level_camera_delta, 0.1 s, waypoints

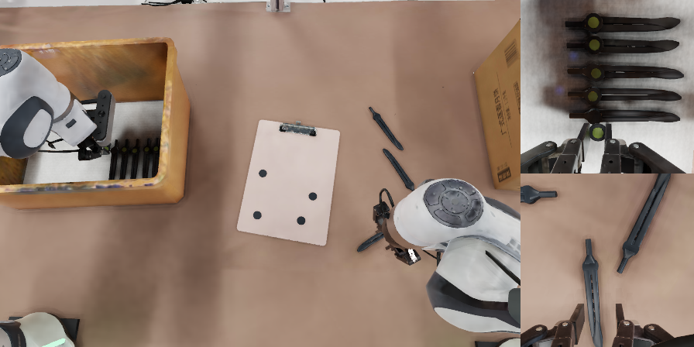R 243 814 122, 3 100 1, 45 0 -90, 38. L -448 802 359, 1 100 -1, 2 -1 -100, 20. Camera 853, -5 94 33, 100 6 0

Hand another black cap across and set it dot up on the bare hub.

R478522500498496505501 L506522506501500501480
